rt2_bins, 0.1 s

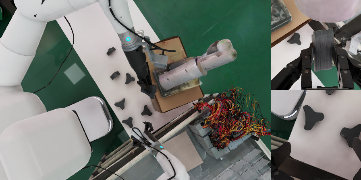R 345 -188 214, -21 37 -91, 87 50 0, 97. L 475 4 502, 7 -67 -74, -53 -66 54, 30. Camera 390 -27 1220, 3 7 -100, 92 -40 0

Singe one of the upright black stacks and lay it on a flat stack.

0 128 128 128 128 128 128 0 117 128 111 115 134 124 255
